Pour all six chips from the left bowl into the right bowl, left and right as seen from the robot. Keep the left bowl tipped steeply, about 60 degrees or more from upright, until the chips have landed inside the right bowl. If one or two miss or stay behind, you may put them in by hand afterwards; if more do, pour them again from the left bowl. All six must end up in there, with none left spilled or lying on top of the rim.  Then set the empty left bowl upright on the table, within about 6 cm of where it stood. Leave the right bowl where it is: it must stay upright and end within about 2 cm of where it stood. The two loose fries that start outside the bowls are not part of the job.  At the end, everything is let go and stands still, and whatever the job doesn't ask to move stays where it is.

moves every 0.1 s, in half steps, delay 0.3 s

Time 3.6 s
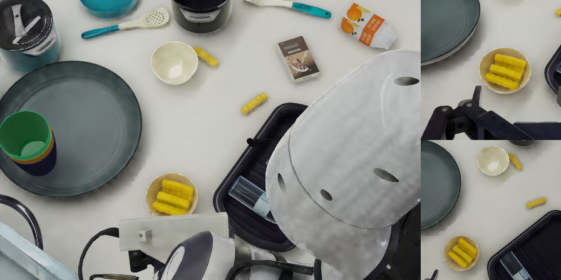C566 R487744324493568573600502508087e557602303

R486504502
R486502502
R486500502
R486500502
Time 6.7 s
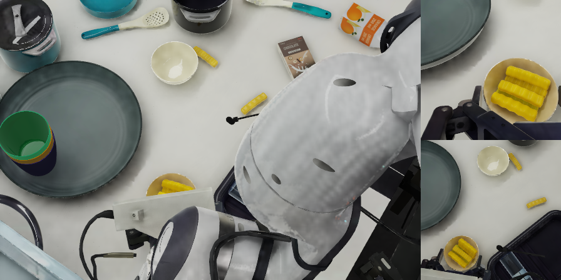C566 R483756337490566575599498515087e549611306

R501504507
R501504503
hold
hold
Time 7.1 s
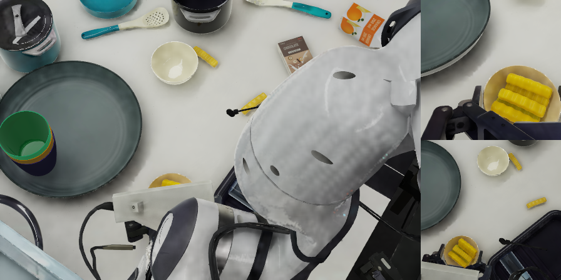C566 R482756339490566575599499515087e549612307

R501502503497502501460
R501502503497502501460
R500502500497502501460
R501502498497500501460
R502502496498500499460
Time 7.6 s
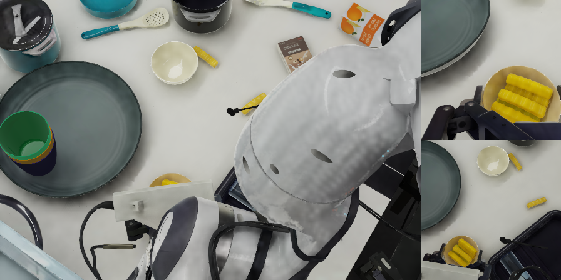C566 R482756339490566574599499514084e549612308

R502502496500500500460
R502502496
R502502496
R502502496
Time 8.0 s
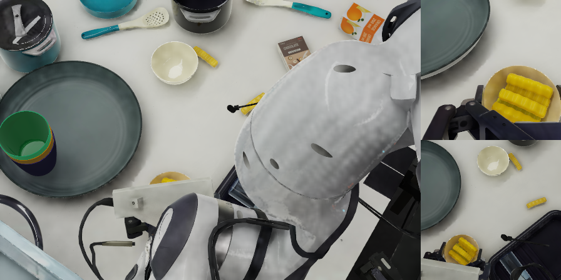C566 R482756340490566574599499514083e550612308

R503502497
R503478497
R503456499
R502428510
R502400525
R507398553490510498490
R511406573478518495490
R515430564478518495490
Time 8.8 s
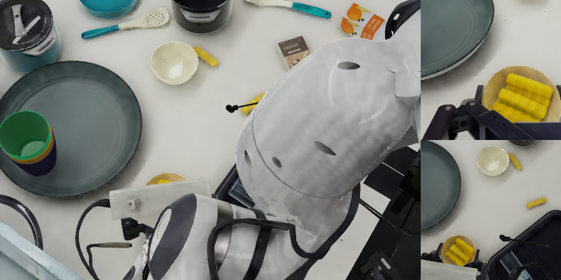C566 R481754339489567574599500515083e551610309

R514452572473518497490
R510470572469518497490
R508480556473514497490
R499484567470514498490
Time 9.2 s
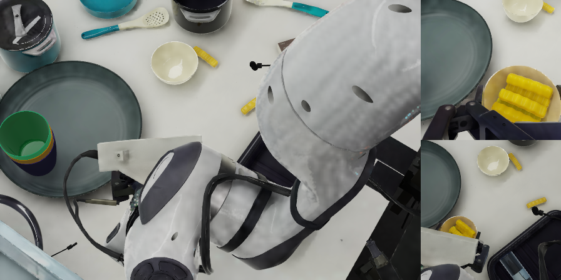C566 R479743349494572569600500508083e557604313

R494488574468516499490
R492490562471514500490
R488496571467514501490
R487504569467514501490
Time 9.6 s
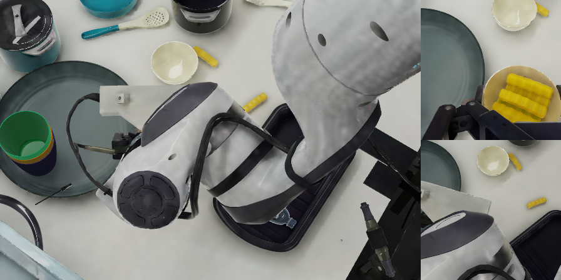C566 R481742359500582558600500501083e561602320

R486510557469512501490
R483514554471512502490
R483516543471510502490
R484514537472508503490
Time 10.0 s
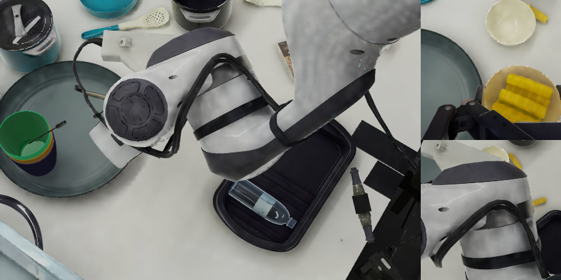C566 R481741370503590544600500493083e564603327

R484512530475508502490
R485508520481504503490
R487508514484504502490
R488508508484504502490
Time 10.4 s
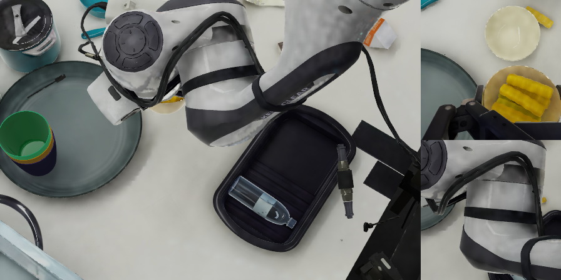C566 R480743378504595532599500487083e565607335

R490508509481506503490
R491508509481506503490
R494508513479506502490
R494508513482504501490
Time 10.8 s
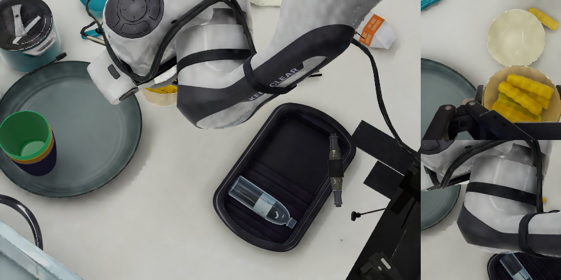C566 R479745381504597526599500485083e566609339

R493504506487502501490
R494502499492502499490
R494498493495500498490
R495496491
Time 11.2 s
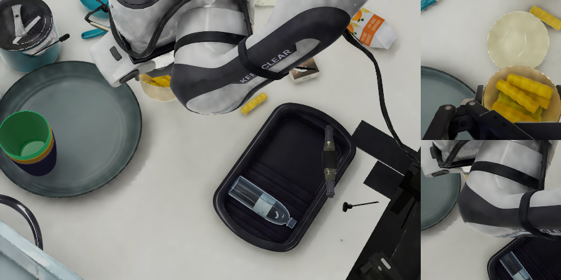C566 R479746384502599517598501482083e567611343

R495496491
R497496492
R500496496
R502498496
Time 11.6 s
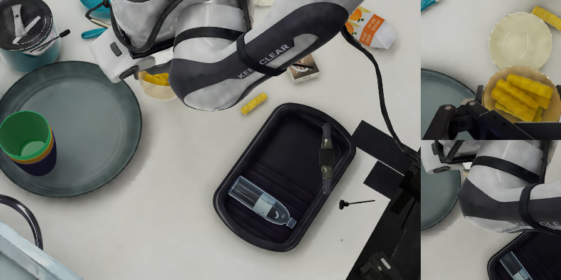C566 R478747384502599515598501481083e568612344

hold
hold
hold
hold
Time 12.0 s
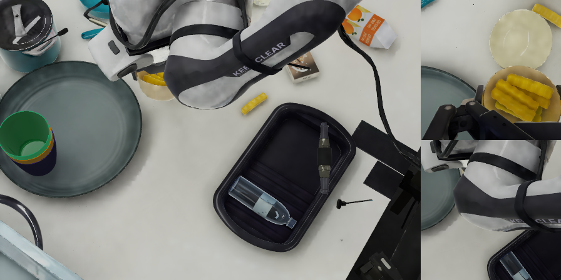C566 R478746383502599514598501481083e568612344

hold
R502500505
R502500505
hold
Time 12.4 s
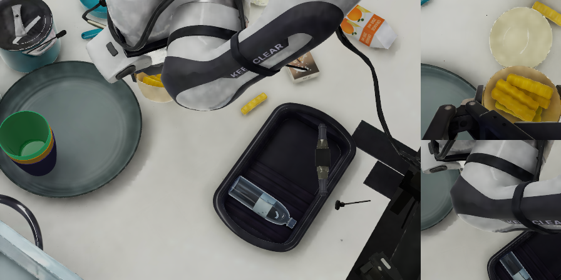C566 R478746383503599514598500482083e567612344

hold
hold
hold
hold
hold
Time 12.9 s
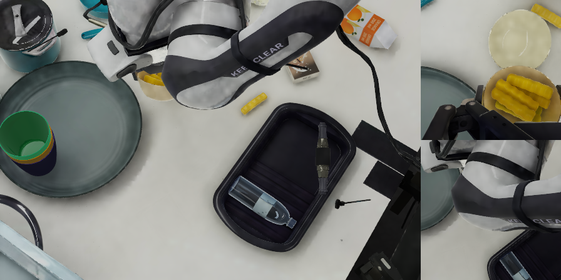C566 R478746383503599514598500481083e567612344

hold
R501498498486500502490
R499498497473500506490
R500496500462500507490
R500496504457500509490
R499498506454500510490
R496500505454500510490
R492500503453500512490
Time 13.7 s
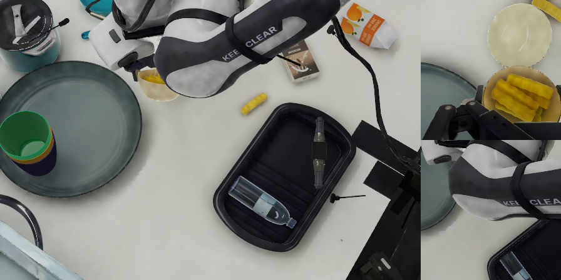C566 R479746383502600503598499481083e569613347

R488498501453500512490
R488494503453500512490
R489492506453500512490
R488490508453500512490
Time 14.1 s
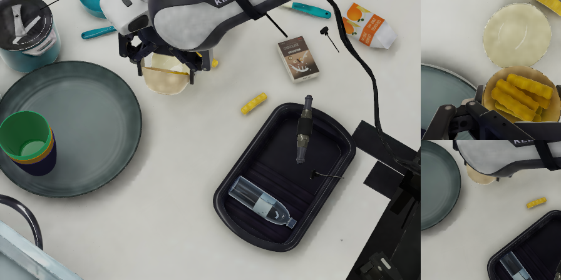C566 R480746384498598481598498481083e574619355

R487490510452502514490
R488488512452502514490
R489488515452502514490
R488486517452502514490
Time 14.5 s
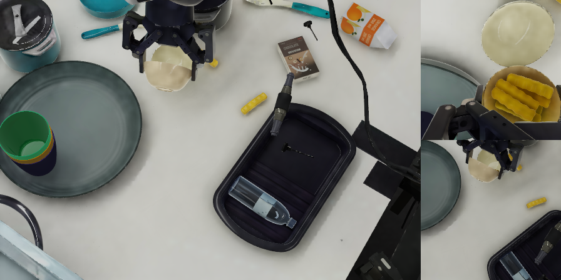C566 R480745384495591459598498482083e577627361

R487486518452502514490
R486490516465502511490
R486494516479504508490
R486496511489502506490
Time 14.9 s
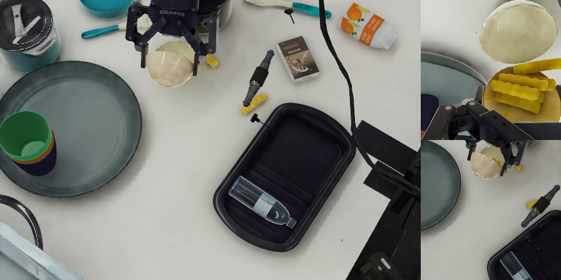C566 R481744385491579440598498483083e578638366

R489490506494502504490
R491488505
R494488504
R496490505
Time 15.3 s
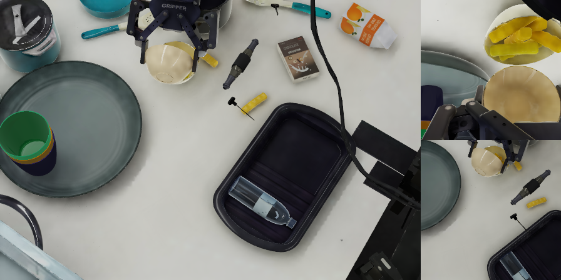C566 R480744386488572432598499482083e577647368

R499496502
hold
hold
hold
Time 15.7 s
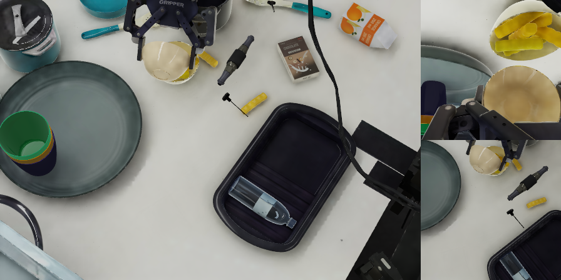C566 R479742387487571431598500482083e577648368

hold
hold
hold
hold
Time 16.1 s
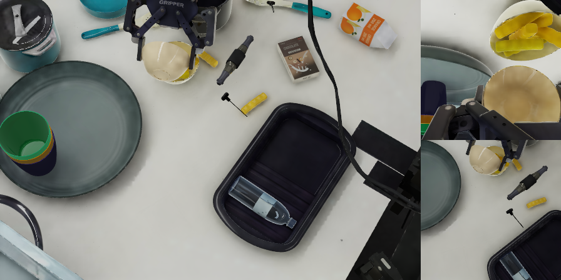C566 R479743387487571430598500482083e577648368

R500492489518500495490
R500486476532500492490
R504484456548496491490
R517478437556494488490
R532480422561490486490
R545484417562490484490
